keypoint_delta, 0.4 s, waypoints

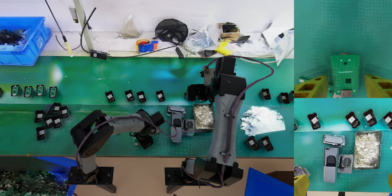R 241 606 407, -2 89 46, 100 2 1, 94. L -10 901 308, -1 100 -1, 59 -1 -81, 44. Camera 918, 1 84 54, 100 -1 0

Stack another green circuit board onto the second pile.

R500500500 L501504501496500504501500496
